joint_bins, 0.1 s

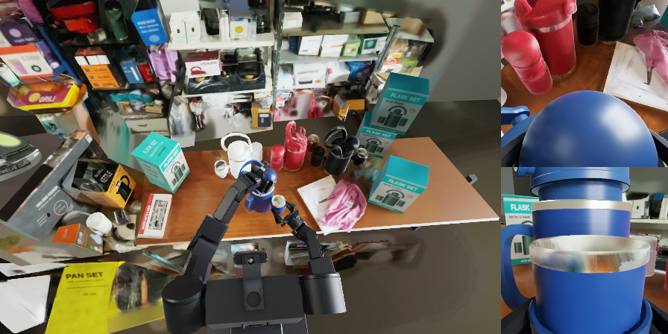R joints -11 14 7 -65 -5 38 -32, 492 -154 125, 76 61 23, 63 -78 -1, 75. L joints 45 1 -35 75 31 -15 -56, 567 -107 285, 51 -66 -55, -79 -61 -1, 80. Camera -149 -5 1415, 57 -1 -82, -7 -100 -3

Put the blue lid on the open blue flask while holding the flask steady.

128 128 128 128 128 128 128 140 128 128 128 127 128 128 128 152
